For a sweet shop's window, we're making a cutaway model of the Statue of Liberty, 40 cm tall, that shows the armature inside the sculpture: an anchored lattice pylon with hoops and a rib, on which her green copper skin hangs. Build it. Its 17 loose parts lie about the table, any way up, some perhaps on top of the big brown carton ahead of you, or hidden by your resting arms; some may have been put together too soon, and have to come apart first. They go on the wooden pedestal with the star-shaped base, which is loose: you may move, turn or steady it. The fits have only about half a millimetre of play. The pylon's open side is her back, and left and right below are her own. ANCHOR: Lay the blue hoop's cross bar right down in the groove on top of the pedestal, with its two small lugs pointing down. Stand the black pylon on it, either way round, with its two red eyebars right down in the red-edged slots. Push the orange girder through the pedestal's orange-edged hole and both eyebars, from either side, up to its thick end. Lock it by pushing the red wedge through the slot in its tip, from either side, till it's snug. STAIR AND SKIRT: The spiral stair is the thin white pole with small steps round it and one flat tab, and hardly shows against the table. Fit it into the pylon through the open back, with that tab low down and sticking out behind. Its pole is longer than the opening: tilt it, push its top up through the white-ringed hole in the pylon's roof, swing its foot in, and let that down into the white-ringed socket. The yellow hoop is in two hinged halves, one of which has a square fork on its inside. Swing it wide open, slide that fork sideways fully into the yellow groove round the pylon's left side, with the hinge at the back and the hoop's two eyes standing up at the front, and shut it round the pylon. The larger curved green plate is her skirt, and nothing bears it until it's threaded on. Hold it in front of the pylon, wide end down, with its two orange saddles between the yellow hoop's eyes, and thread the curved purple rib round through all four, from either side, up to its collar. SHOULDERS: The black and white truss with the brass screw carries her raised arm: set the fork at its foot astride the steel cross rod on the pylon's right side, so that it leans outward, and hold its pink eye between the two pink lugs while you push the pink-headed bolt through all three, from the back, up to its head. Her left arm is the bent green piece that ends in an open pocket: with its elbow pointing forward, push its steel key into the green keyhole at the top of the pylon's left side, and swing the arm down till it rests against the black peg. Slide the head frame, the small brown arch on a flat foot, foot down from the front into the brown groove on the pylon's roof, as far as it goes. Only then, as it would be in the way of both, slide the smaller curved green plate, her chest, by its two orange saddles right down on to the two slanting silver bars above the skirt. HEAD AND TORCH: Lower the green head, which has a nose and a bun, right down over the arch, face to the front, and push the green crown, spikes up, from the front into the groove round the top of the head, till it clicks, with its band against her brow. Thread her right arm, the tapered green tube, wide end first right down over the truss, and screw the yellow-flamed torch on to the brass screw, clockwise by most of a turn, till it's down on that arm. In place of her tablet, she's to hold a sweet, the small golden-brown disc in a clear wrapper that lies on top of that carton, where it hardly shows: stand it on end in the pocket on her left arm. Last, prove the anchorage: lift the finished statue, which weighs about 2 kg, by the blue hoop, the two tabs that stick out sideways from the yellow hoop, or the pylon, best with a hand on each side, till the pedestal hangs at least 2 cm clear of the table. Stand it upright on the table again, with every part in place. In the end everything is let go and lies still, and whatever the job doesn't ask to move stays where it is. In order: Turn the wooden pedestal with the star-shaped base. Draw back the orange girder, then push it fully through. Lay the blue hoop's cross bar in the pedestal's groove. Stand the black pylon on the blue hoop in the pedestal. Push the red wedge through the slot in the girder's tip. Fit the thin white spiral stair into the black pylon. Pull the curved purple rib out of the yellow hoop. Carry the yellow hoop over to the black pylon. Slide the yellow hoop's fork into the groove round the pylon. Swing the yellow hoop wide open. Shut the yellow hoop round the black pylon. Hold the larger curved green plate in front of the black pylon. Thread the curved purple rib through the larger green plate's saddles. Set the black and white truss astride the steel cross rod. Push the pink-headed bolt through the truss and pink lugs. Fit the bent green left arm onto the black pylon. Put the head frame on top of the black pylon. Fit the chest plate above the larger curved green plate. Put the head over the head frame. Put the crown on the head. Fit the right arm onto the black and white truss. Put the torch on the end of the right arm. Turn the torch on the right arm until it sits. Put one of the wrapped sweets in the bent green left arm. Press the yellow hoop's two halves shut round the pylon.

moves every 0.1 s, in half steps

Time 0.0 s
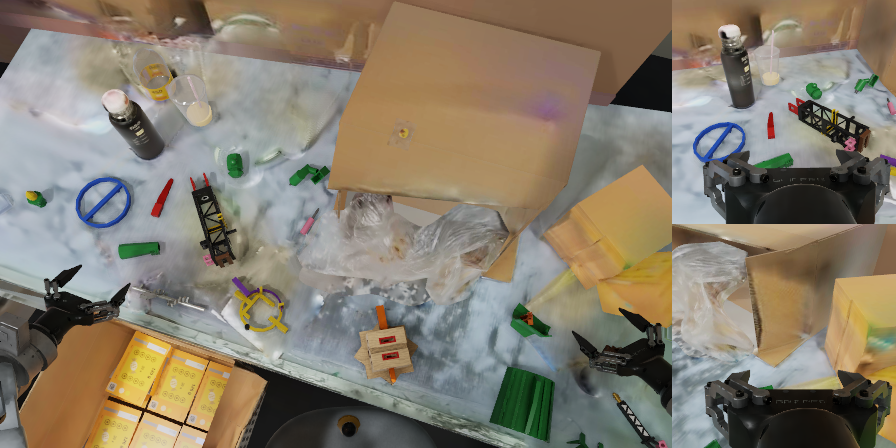C570 R622749292465557574591503540103e604719160 L393747315527558577594502466102e398711171

L530502502494494500495
L558504504490488501494
L585498506490490499500
L554496504496494498500e447426484
L554508496490496503500
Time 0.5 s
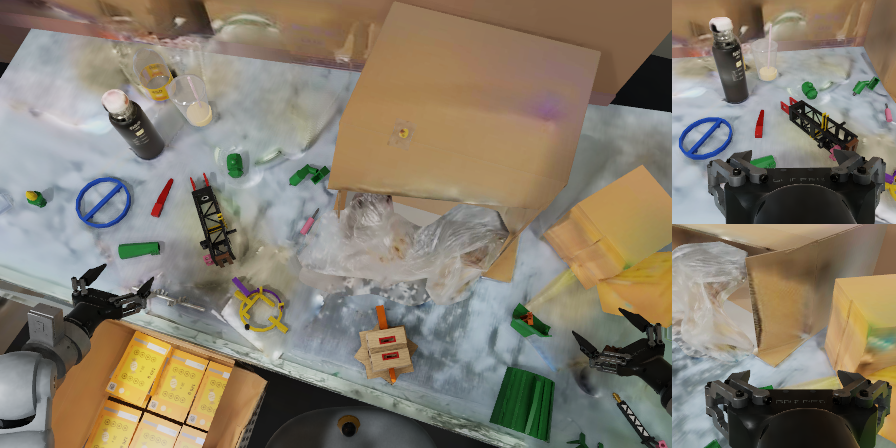C570 R622749292465557574591503540102e604719160 L404748316520563575597499475097e393704170

L562510500488488501500
L582504500488490501500e434414535
L556506496490496501500e452434527
L554506498490496503500
L560506502490488501500
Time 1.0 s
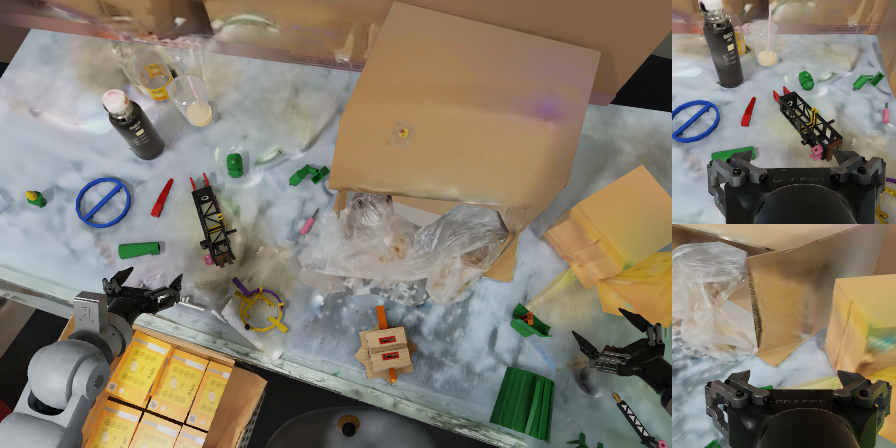C570 R622749292465557574591503540102e604719160 L418749317512570571599498486097e381689178

L584500502490490499500
L554500500494496500500e468464554
L552500502494496500500e461444573
L560506502488488501500
L578502502488490501500
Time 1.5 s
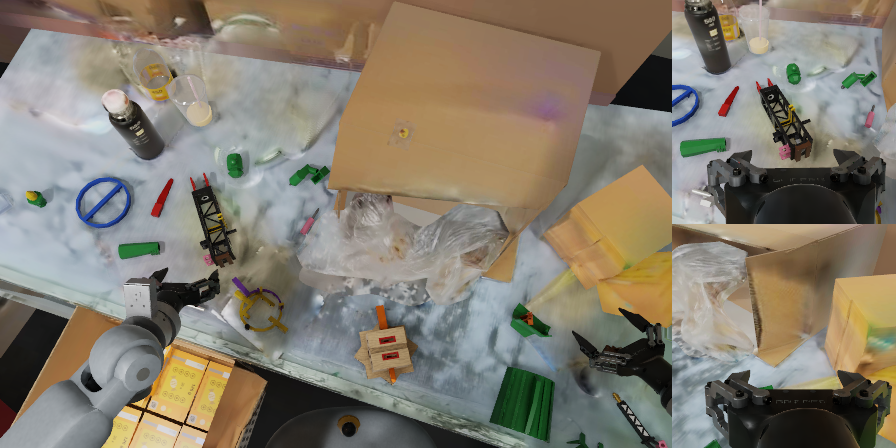C570 R622749292465557574591503540102e604719160 L434750318506576565600496496097e374683197

L548500501492496503500e484466581
L546502501492494501500e514554553
L558504502490488501500
L584502502490488497500
L556498504494494496500e528556560
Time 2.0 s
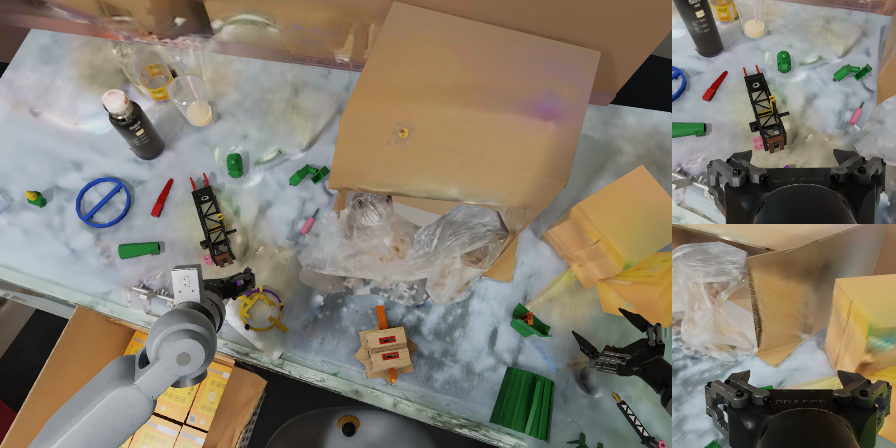C570 R622749292465557574591503540102e604719160 L449751317500581558600496505097e381701215

L552500500494496498500e523526563
L554504496490492503500
L580508490486492499500
L548504497492494499500e511486573
L538504493494498500500
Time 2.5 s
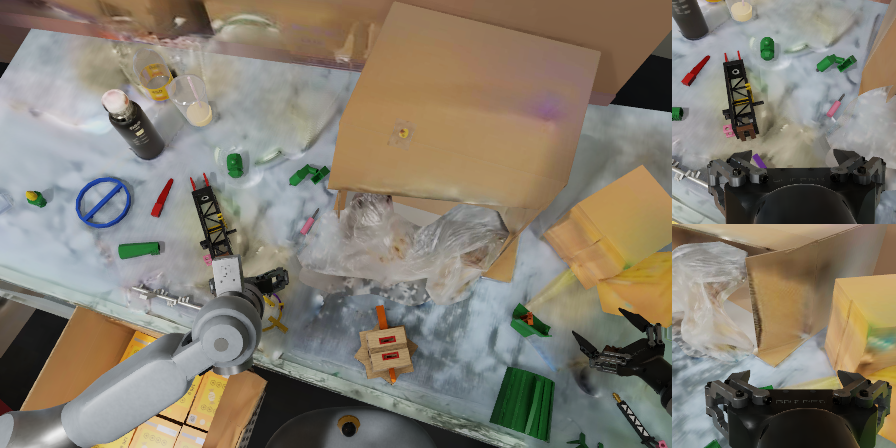C570 R622749292465557574591503540102e604719160 L463752316498586551599496512097e387704235

L553510480488496501500
L563508479486496501500e510388636
L531506492492498505500
L533508488492500503500
L548514471488498499500e533448574
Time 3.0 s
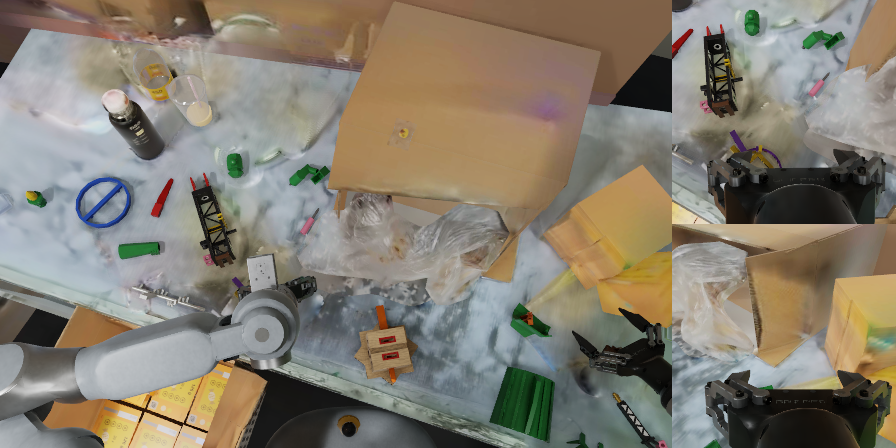C570 R622749292465557574591503540102e604719160 L476755310497591542599497515097e390687257

L560510470488498499500e544444583
L533506484492500503500
L535508481492500503500
L548512469488500501500e544478551
L560512466486502499500
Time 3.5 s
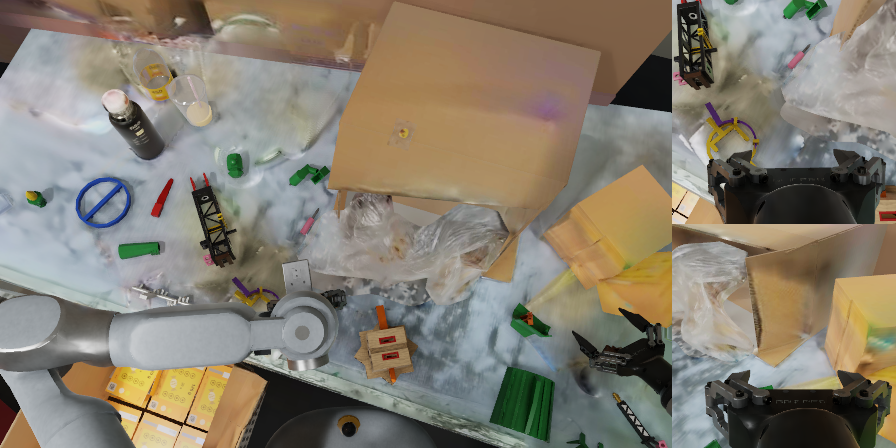C570 R622749292465557574591503540102e604719160 L489757302497595532599498515097e400679272

L533506484492500499500
L533508482492498501500e534476534
L548510469488498501500e551472544
L560510468488502499500
L535508481492500499500
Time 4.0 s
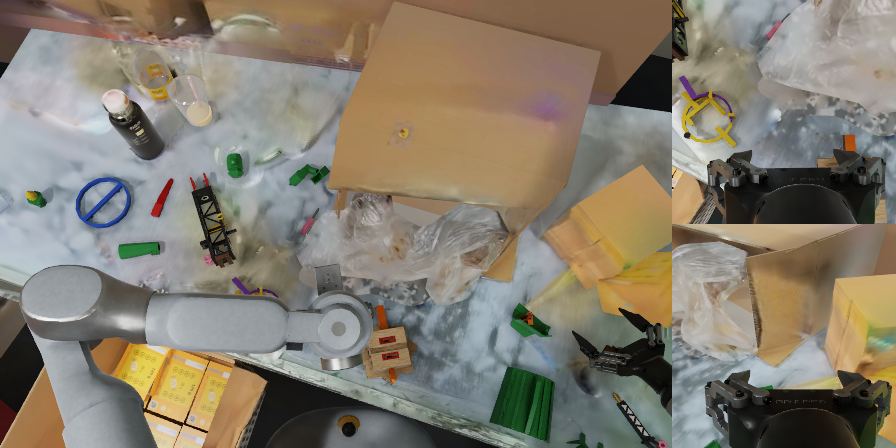C570 R622749292465557574591503540102e604719160 L501759295498597523599498515097e412676282

L537510479492498499500e538482527
L550512470488498499500e555480534
L560510470488502501500
L535508483492500501500
L535508479492498499500
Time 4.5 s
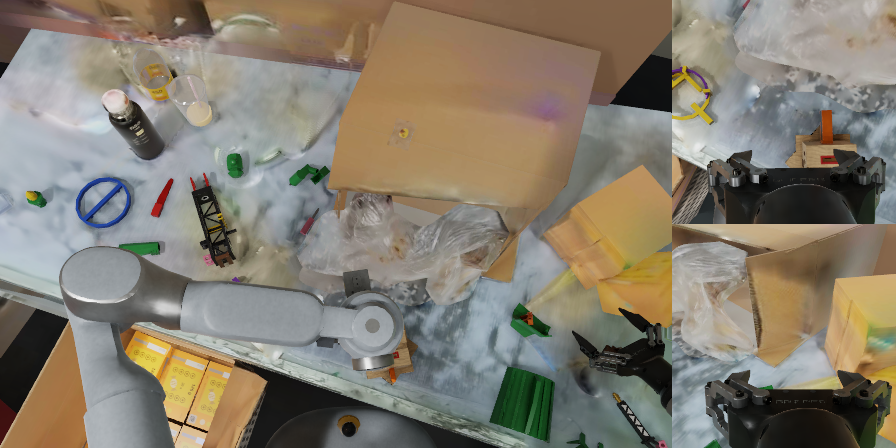C570 R622749292465557574591503540102e604719160 L512762288499599514599499515097e423675288

L548512471488498499500e547508517
L558512466486500499500e557512518
L537508483492500501500
L529508486494498500500
L531506482494498498500
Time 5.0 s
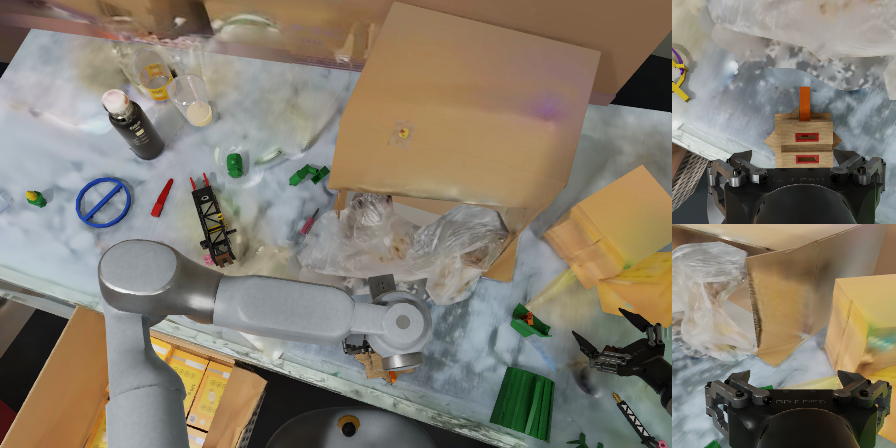C570 R622749292465557574591503540102e604719160 L523764282500600506599500515097e433678291

L529506482492500499500
L523504486494500500500
L519504491
L515504491496500500500
L511504491e508520497
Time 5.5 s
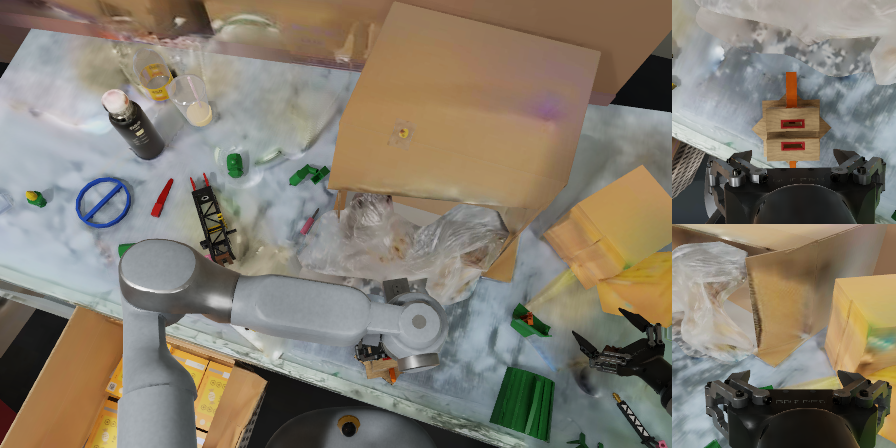C570 R622749292465557574591503540102e604719160 L528765278500600502599500515097e438680292

L512502493496498498500e508520495
L513502491
L514502495496500500500
L510502495
hold
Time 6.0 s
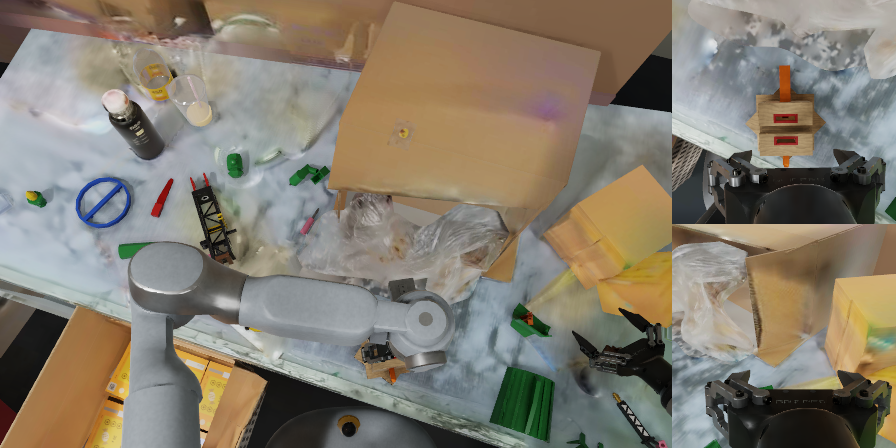C570 R622749292465557574591503540102e604719160 L531765277500600499599500515097e440683291

hold
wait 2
L493526511
L487546519
L483546519
L489538515
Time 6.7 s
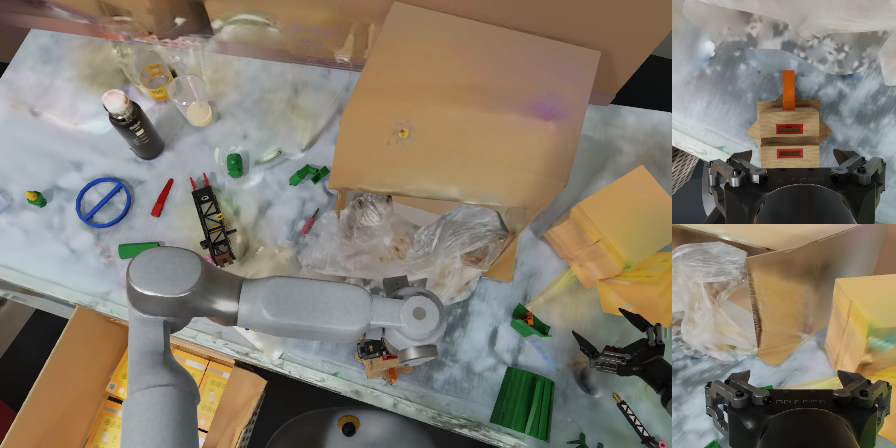C570 R622749292465557574591503540102e604719160 L529772280500600498599500515097e439686290

L493534511e491528489
L492532507e493528488
L496520502500498500500
L498516506
L498518502
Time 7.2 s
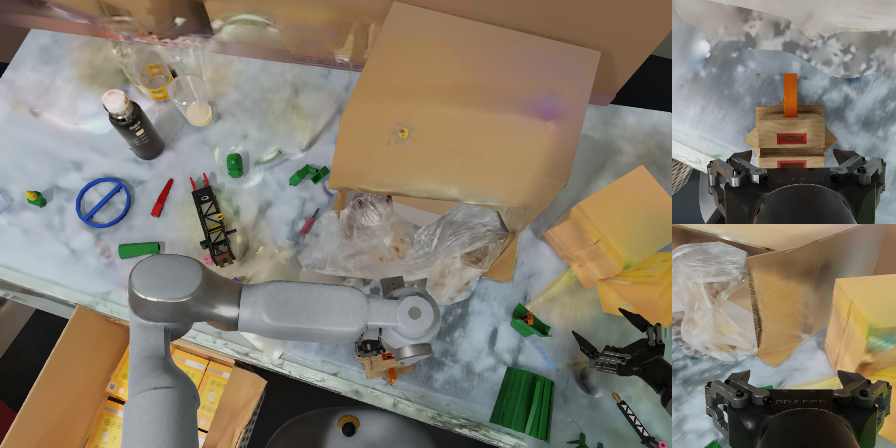C570 R622749292465557574591503540102e604719160 L528778281500600499599500516097e438690288

L496518500
L498516500
L498518502
L498516502
L498508500500500500460
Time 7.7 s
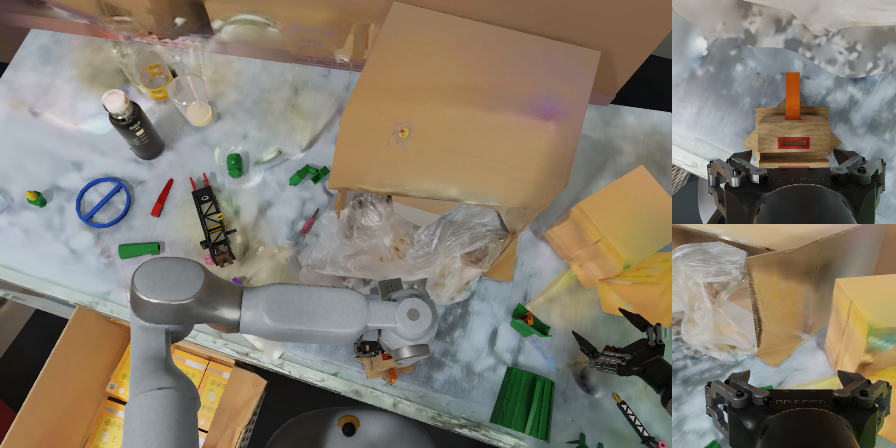C570 R622749292465557574591503540102e604719160 L528782281500600499599500516092e438691288

L500502500500500500460
L500502502500500500460
L498502502500500500460
L498502502500500500460
L498502500500500500460
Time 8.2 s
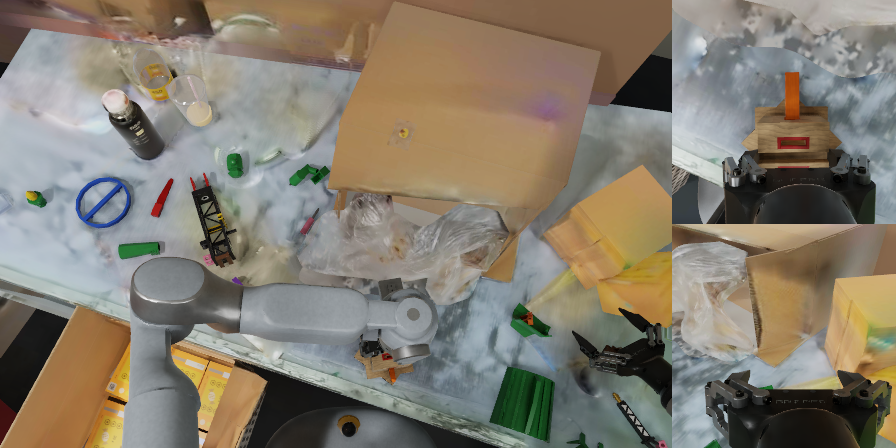C570 R622749292465557574591503540102e604719160 L528782281500600499599500516076e437691288

L498502500
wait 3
L498488502500504500490
L496474502502508498490
L487474509504518498490
L487478517504528494490
Re510488493 L485484521506530494490
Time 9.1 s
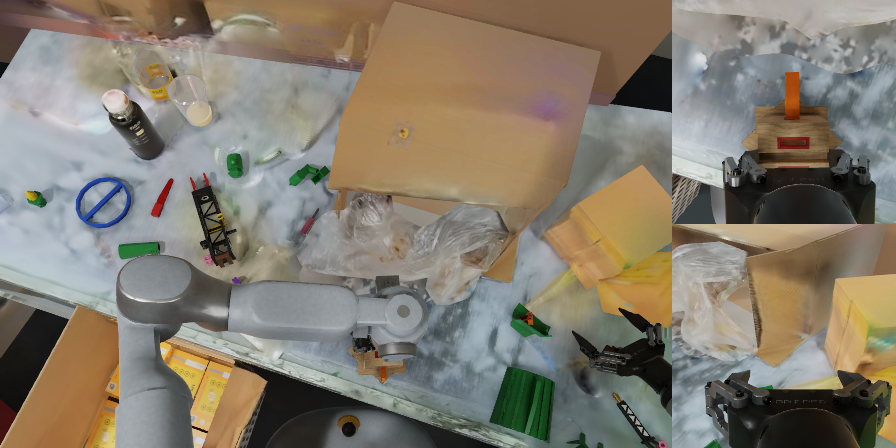C570 R622749292466557574592503540102e604718160 L524779282502600499600498501076e433688288

Re511484491 L483486521506530494490
L487486517506532494490
L489486517506532494490
L489486517506532496490
L491486517506530496490
